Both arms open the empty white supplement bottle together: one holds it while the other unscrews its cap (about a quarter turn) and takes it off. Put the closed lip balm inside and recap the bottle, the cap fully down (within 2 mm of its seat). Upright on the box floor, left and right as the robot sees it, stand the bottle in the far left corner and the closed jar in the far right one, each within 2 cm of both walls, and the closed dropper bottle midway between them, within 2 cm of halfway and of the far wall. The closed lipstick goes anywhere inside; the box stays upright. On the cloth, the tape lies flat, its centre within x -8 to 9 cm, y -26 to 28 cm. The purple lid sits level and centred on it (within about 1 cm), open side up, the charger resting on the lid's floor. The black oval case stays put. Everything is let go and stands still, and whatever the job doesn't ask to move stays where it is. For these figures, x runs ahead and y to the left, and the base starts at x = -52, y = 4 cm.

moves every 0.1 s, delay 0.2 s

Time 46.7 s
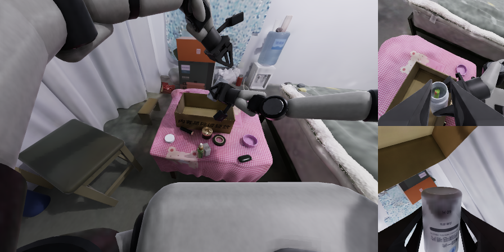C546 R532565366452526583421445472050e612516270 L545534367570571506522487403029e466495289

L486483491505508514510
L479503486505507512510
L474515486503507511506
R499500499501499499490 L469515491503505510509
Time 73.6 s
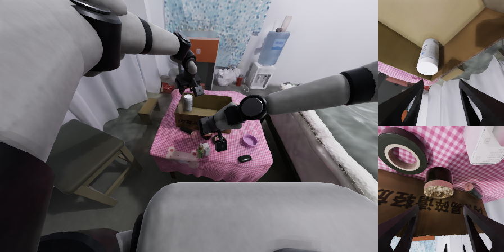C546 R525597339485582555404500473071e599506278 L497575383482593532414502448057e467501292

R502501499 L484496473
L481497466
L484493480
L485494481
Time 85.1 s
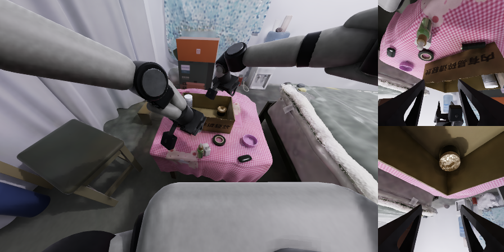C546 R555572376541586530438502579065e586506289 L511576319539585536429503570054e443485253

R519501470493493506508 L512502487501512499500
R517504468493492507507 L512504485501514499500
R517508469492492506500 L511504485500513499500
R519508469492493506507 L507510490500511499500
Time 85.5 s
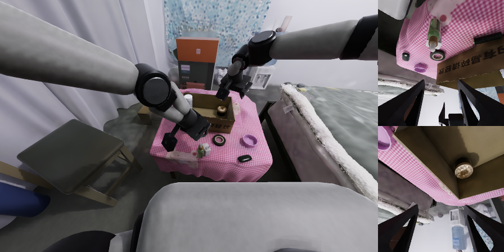C546 R560572364529592525428504570076e596502279 L516576314546583531443501582054e442486254

R516507467492492507507 L504515494500510499500e494510514
R515507468492492506500 L501517494499508500500e493511515
R516506469493493506500 L502513496498504499500
R515507467492492507500 L502509498
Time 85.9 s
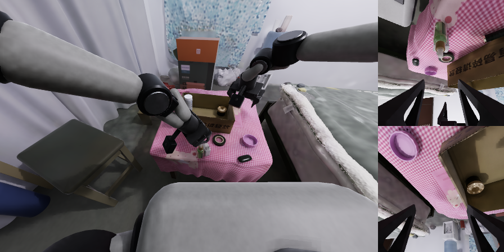C546 R567575352520597517420506560082e604501270 L517581311550583525455500589054e442488257

R515508468492493507500 L502509499499502499500
R515509469492493507500 L501505500
R514513466492492507500 L500503500
R514514466492493507500 Le495505502
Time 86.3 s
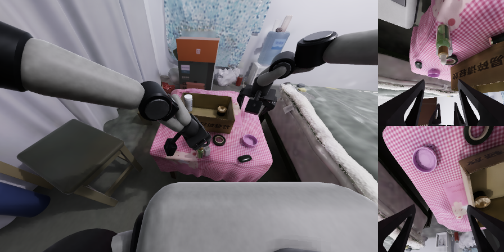C546 R572577341510599509413504550082e608501262 L518584311551582524457501590054e441490260

R511523476494495505500 Le494505502
R506531485496497503500
R504535487496497502500
R502525490497498502500
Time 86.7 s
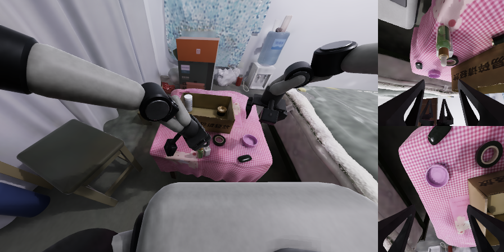C546 R576584332502600502410501543082e611502258 L518584311552582523457502590054e440491261

R501519495
R500518497
R500519496
R499516498
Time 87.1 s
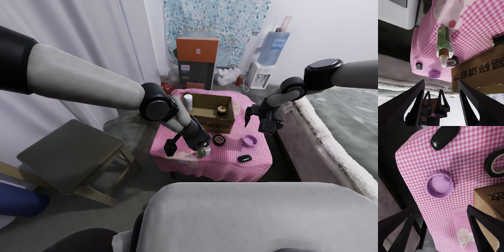C546 R577593330500600500409500541082e612505260 L518584311552583523457502590054e440491261

R499512499
R499510498
R500509498
R500509498
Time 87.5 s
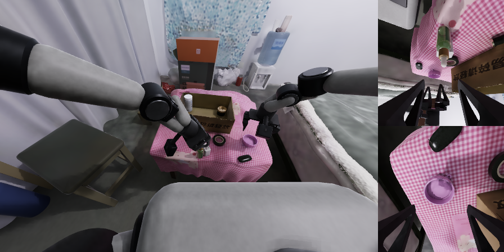C546 R576597329500600500409500541082e612506262 L518584311552583523457502590054e440491261

R500510498
R500510498
R500507498
R500504499
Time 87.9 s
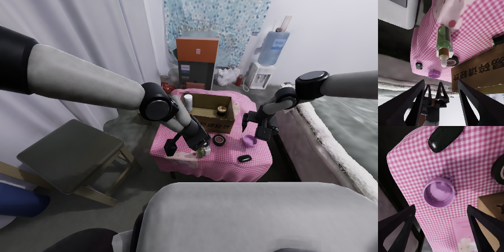C546 R576599329500600500409500541082e612507262 L518584311552583523457502590054e440491261

R501503499
R501503499
R501503499
R500503499
R500502499
hold
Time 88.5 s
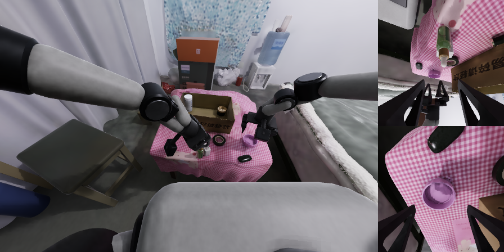C546 R576600329500600500409500541082e612507263 L518584311552583523457502590054e440491261

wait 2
L498508501
L495515502
L496525502
L497531501
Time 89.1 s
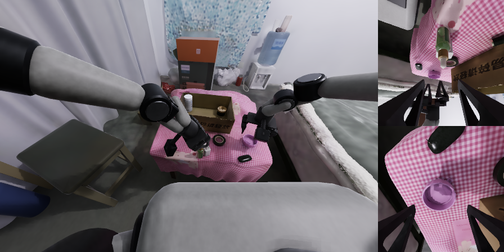C546 R576601329500600500409500541082e612508263 L517586311552582523457501590054e439493263

L500533498
L500533498
L500530499e495521518
L500526498e494521515
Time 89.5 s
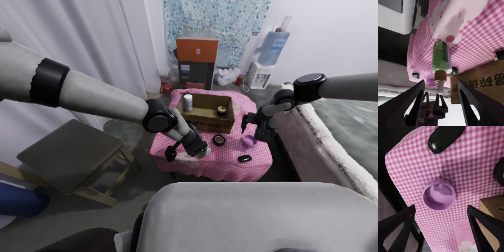C546 R576601329500600500409500541082e612508263 L517598312551582524457501590054e439498269

L500517499
L498511501
L499505501501499500460
L501502500501500500460
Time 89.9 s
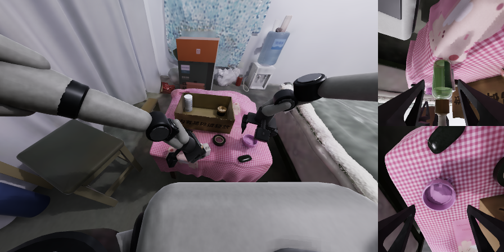C546 R576601329500600500409500541082e612508263 L516606312551583523457502590054e438503274

L500502499500500500461
L500502499499500500471
L500501499499500500471
L500501498499500500471
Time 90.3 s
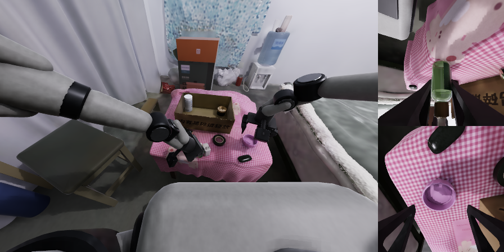C546 R576601329500600500409500541082e612508263 L516606312551583524456500590030e438503274

L497492497
L495483496
L494466496
L494452501e491479465
L499444511502497499490e494480467
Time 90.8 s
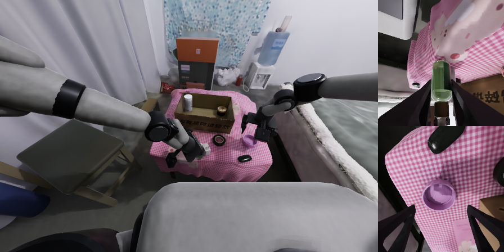C546 R576601329500600500409500541082e612508263 L515601309551583522457503590030e437500269

L502443519502495499490
L503462527501492500490
L505478535501490500490
L504489538500489501490
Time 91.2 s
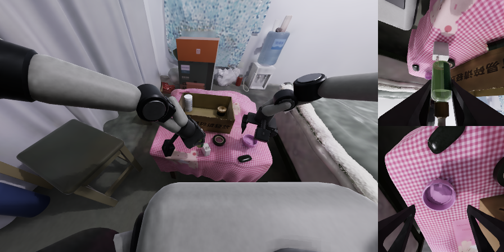C546 R576601329500600500409500541082e612508263 L516581316550582526452502588030e437494262

L506494521499494500490
L506494522500494500490
L506494528499491500490
L508490538501489500490
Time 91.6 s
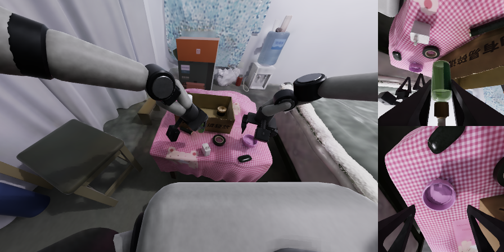C546 R576601329500600500409500541082e612508263 L517579327546583531442501581030e440493267

L506494522500493499490
L506495521500494499490
L506493529499491500490
L508489539501489500490
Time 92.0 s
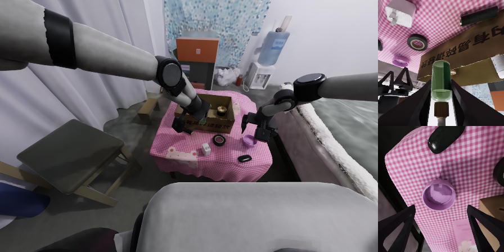C546 R576601329500600500409500541082e612508263 L519577338542583537433501574030e444494272

L508493522500494499490
L506496521499494500490
L506494528499491500490
L509489538501489499490
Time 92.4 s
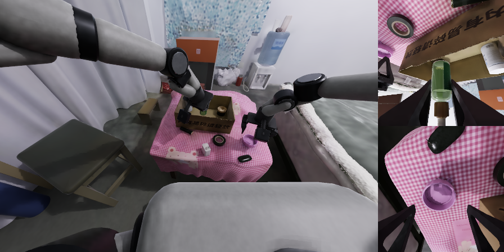C546 R576601329500600500409500541082e612508263 L520575349537583541424501566030e448495278

L508493520500494499490
L507495521499494500490
L507493528499491500490
L509489538501489499490
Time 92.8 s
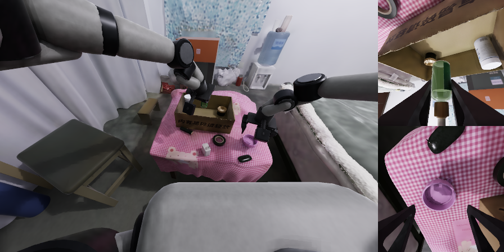C546 R576601329500600500409500541082e612508263 L522573361531583546417500556030e454497284

L509494520499494499490
L508496521499494499490
L508495528499491499490
L508491537501489499490
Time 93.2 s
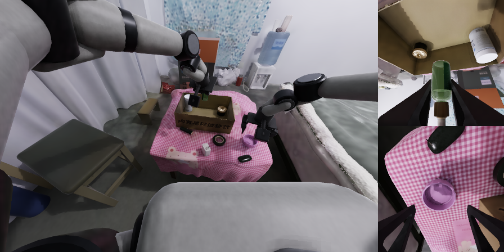C546 R576601329500600500409500541082e612508263 L524571372526583549411500546030e461500289

L509495519499494499490
L509508516499495499490
L508517522499493499490
L506521527500492500490
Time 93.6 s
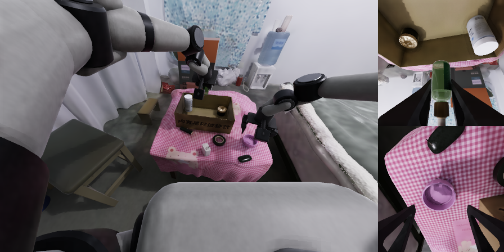C546 R576601329500600500409500541082e612508263 L526570384520583552407500536030e468504295

L508527515500496500490
L506531505
L502531501
L499523501
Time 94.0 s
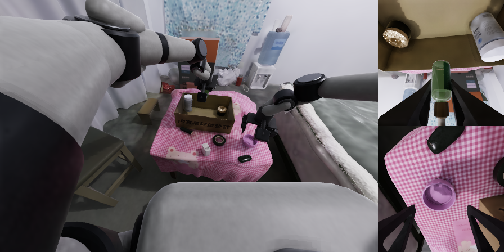C546 R576601329500600500409500541082e612508263 L529580391517583554404501529030e473511299

L500517502
L501514502
L500513501
L500512500
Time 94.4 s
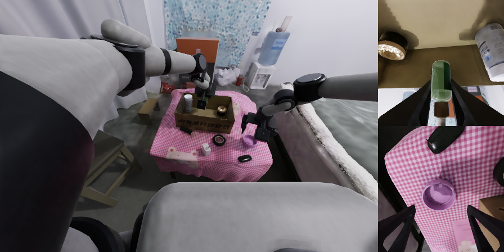C546 R576601329500600500409500541082e612508263 L528589391516583553404500528030e473516301

L500508501
L501505501
L500505502
L500505502e497506502
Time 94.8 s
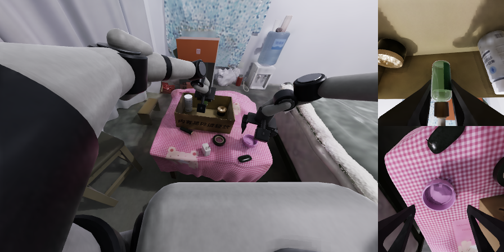C546 R576601329500600500409500541082e612508263 L528593390516583553404500528030e473518302

L500506501
L500505500
L499501502
L499498502
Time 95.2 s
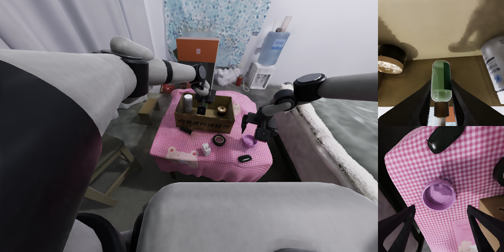C546 R576601329500600500409500541082e612508263 L529596390516583553404500529030e473520302

L500497502
L500497502
L500497502
L499497502
L500497502
L500497502
L500498501
hold
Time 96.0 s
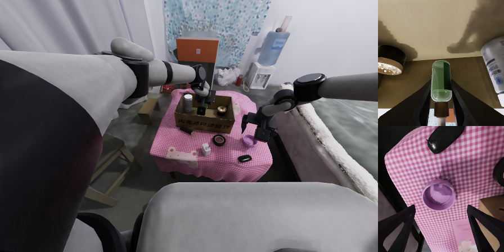C546 R576601329500600500409500541082e612508263 L529596391517583553404501529030e473521302

hold
R502509500 L500505503
R505518499 L501510506
R505526498 L502517506
R503527498 L507522503
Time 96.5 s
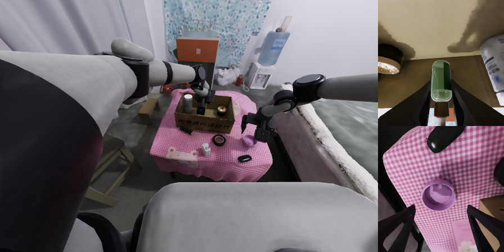C546 R577603329500600500409500541082e612509264 L527597393515583554404499528030e474522303

R500520499 L506518501
R500513499 L504512499
R500505501500500500460 L503507499
R501501501500500500460 L503506499
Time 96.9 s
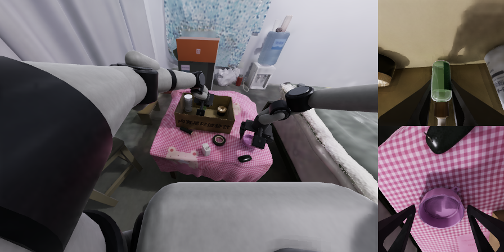C546 R577612328500600499409500541082e613512266 L528604394516583554404500528030e476526304

R501500501500500500460 L502505498500500499515
R501500501500500500460 L502503498500500499515
R501500500500500500460 L502502498499500500514
R501500500500500500460 L501502498
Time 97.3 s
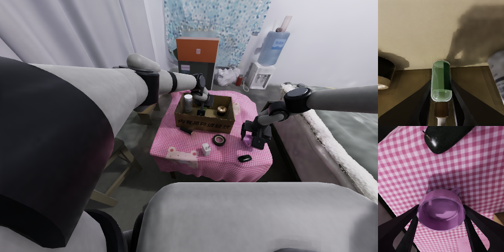C546 R577612329500600499409500541068e612512267 L529605394517582554404501528040e477527304

L500503498
L501502497
L501502498
L501494499
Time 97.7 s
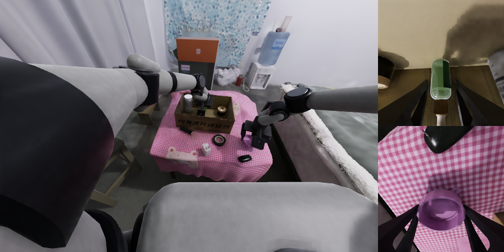C546 R577612329500600499409500541068e612512267 L528605394516582554404500528043e477527304

L501486499
R500490500 L500472500
R500481500 L499459503
R496463501500499499490 L497448505
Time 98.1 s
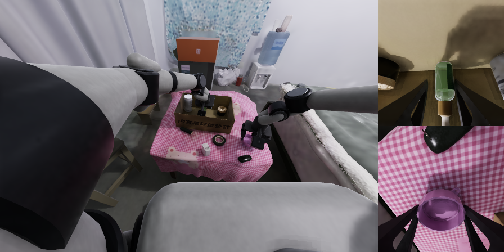C546 R577612329500600500409500541068e612511266 L530603392517584552404501529043e476524303

R493451502500498499490 L497446504
R481443505502496500490 L498447503
R476443505502495500490 L498449503
R473454503500494500490 L498462502
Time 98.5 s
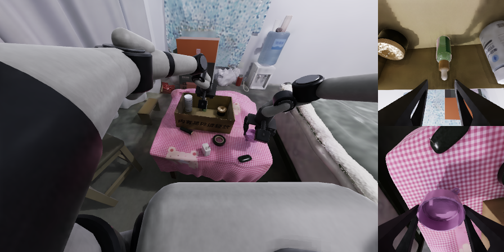C546 R575596330501600499408501539068e611507263 L529584393517584552404501529043e476516301

R473464504500494500490 L498474503
R471470503500493500490 L496481502
R481480501500495500490 L497487502
R480478502501495500490 L499490502
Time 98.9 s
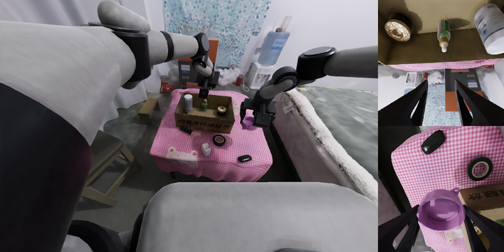C546 R566582331501600499406501533068e609502263 L529574393516584552404501529043e476511300

R476476501499494500490 L499495502
R469470503500493500490 L499496501
R479478503501495500490 L498496502
R479484502500495500490 L499496501
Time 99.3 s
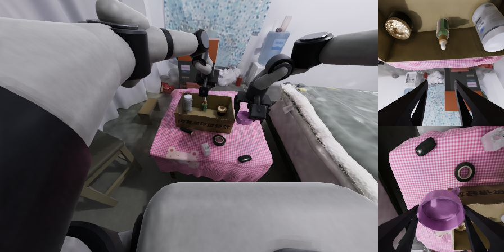C546 R557573332501600499403501526068e607500266 L529572393516583553404501529043e477510300

R472484502499493500490 L500497501
R463481503500491500490
R472502501500493500490
R483522500500496499490
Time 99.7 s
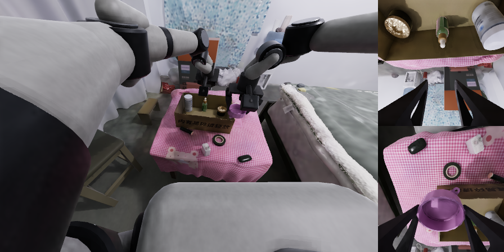C546 R547568334500600500402501519068e603500270 L529571394516583553404501528043e477510299

R488535499500497499490
R492539497
R493535497
R497532497
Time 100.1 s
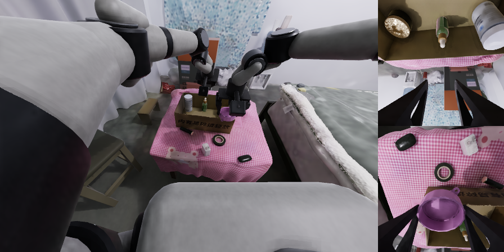C546 R542578335501600501401501515068e601502276 L529571394516583553404501528043e477510299

R497523497
R497518497
R498518499
R499520497
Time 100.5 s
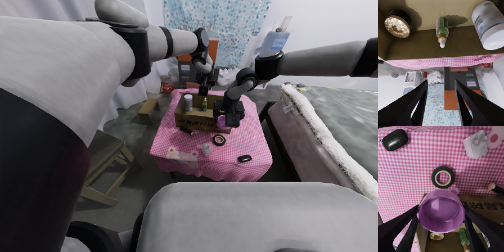C546 R542587335501600501401501514068e601506279 L529571394516583553404501528043e477510299

R499519496
R501516497
R502513498
R502512497
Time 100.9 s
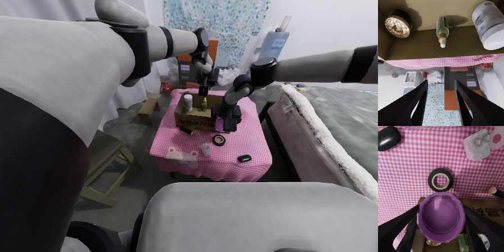C546 R541592335500600501401500513067e601508280 L529571394516583553404501528043e477510299

R502512497
R502513497
R502512498
R498504500e502506502
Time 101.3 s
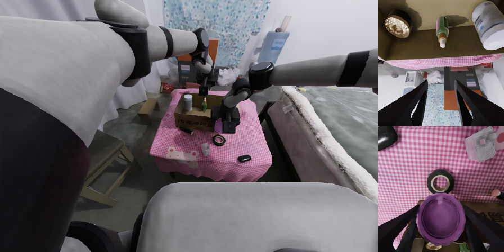C546 R542597334501600500401501514067e601510281 L529571394516583553404501528043e477510299

R498500499
hold
R501498500
R501497501
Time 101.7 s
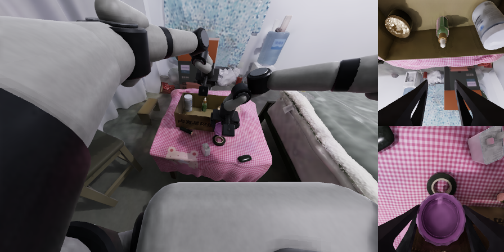C546 R541599334500600499401500514067e601512282 L529571394516583553404501528043e477510299

R501497501
R500498500
hold
hold
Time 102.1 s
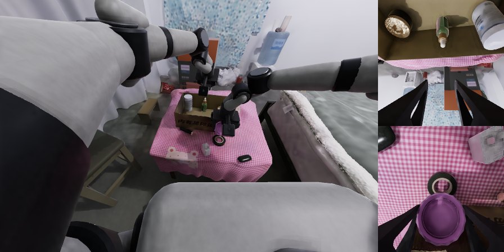C546 R542598334501600500401501514067e602512281 L529571394516583553404501528043e477510299

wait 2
R505499492
R509499483
R521501480497505501490
R530503481495509502490
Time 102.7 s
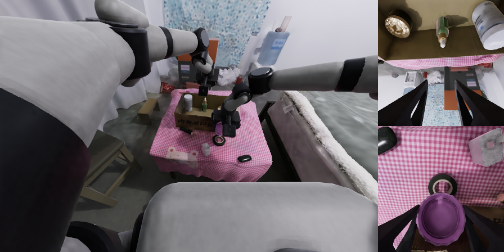C546 R543597331501600500401501514067e603511279 L529571394516583553404501528043e477510299

R526502486496508502490
R526502489496509503490
R527502489494511504490
R532503489493512503490
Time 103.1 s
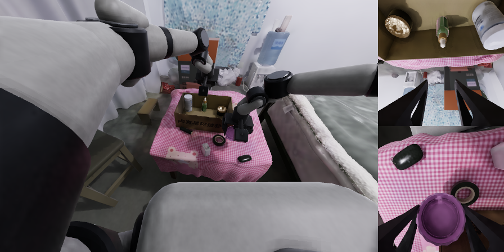C546 R554598326500600496403501525067e608509271 L529571394516583553404501528043e477510299

R533505489490512504490
R533507488487512506490
R523507491491508504490
R511507495489504506490
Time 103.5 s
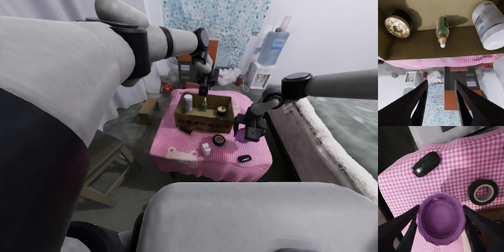C546 R567600322493598484409500540067e611509267 L529571394516583553404501528043e477510299

R503507496484502509490
R505511498482503510490
R503513495481502510490
R502511496481502510490
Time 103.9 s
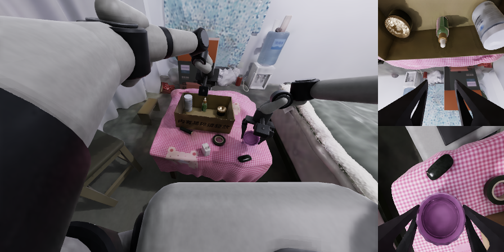C546 R572602321483593467411501546067e611515271 L529571394516583553404501528043e477510299

R501510497482502510490
R500511497485502509490
R500512498487501508490
R498513498493500506490
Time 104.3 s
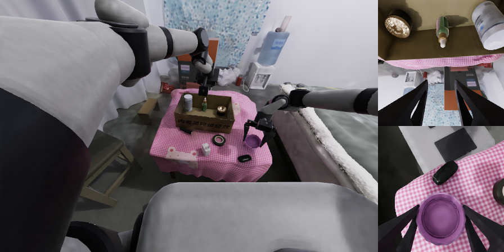C546 R575606320471579446413502550067e609524278 L529571394516583553404501528043e477510299

R496515499498500503490e490508512
R495509500e489500510
R495504502
R495504502
